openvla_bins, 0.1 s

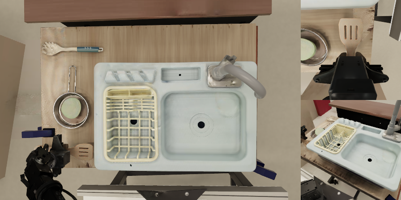R -228 135 755, 7 -3 100, -3 100 4, 20. Camera 788, -7 3 -100

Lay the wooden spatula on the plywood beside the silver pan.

129 128 133 128 128 128 0
